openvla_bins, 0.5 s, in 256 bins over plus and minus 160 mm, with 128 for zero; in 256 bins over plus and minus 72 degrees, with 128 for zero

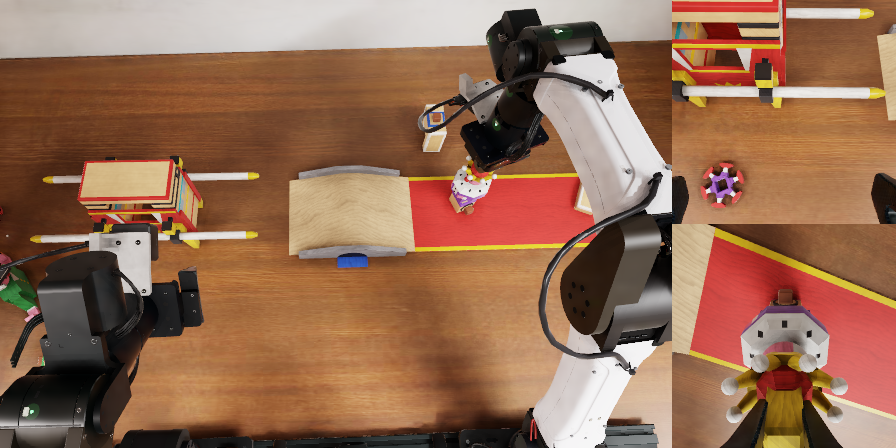R 227 -91 725, -1 36 93, 92 -36 15, 16. L -230 69 614, -4 -33 94, 100 -4 3, 89. Camera 793, 0 -36 -93

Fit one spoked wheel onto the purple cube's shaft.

131 122 99 129 128 128 0 128 128 128 128 128 128 247
